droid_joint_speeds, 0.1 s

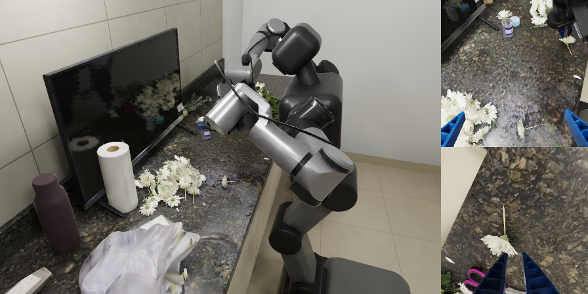R joints 46 -167 -73 -119 53 -76 40, 236 -126 88, -16 -25 -96, 76 59 -28, 16. L joints 44 79 79 -125 -34 -74 -47, 248 241 261, 37 -73 -57, -89 -45 0, 101. Camera -63 1102 720, 30 -81 -50, -94 -34 0

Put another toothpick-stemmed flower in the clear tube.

[-0.05, -0.05, 0.16, 0.01, -0.07, 0.09, -0.06, 0.83, 0.00, 0.00, 0.00, 0.00, 0.00, 0.00, 0.00, 0.00]
